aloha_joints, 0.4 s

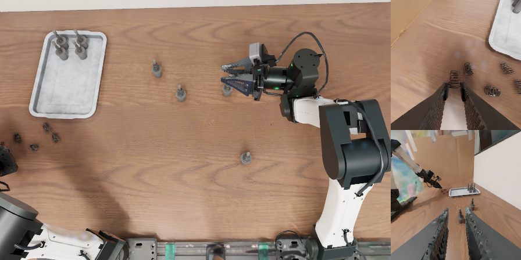R joints 8 122 61 63 -77 8, 418 -33 175, 11 99 0, 99 -11 -10, 31. L joints 61 107 53 1 27 34, 266 584 42, 65 24 -72, 33 -94 -2, 18. Camera 24 24 895, 33 3 -94, -1 -100 -3
[1.071, 1.872, 0.923, 0.012, 0.477, 0.585, 0.18, 0.137, 2.133, 1.060, 1.107, -1.336, 0.132, 0.32]

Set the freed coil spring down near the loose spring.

[1.062, 1.901, 0.888, 0.026, 0.446, 0.575, 0.13, 0.112, 2.079, 1.037, 1.074, -1.381, 0.026, 0.32]
